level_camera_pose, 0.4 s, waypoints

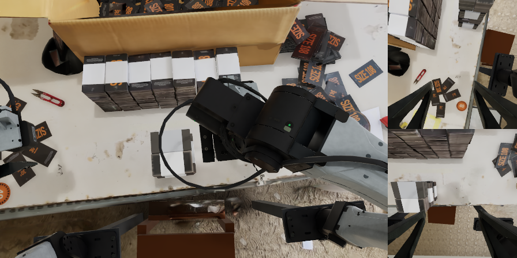R 82 506 94, -3 99 15, 99 2 11, 97. L -325 499 82, 36 92 14, 27 4 -96, 75. Camera 707, 0 97 22, 100 0 0
R520626273497599515599502511097 L419625271536592514527504404075

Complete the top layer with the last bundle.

done
